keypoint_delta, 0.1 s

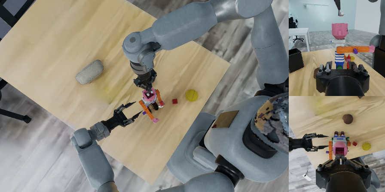R 3 1014 260, 13 97 -22, 82 2 57, 7. L -49 1183 216, 79 27 56, 58 0 -81, 54. Camera 1356, -1 97 22, 100 1 0

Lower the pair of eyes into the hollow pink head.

R501507500507500504496500497 L500500500503500496497500504
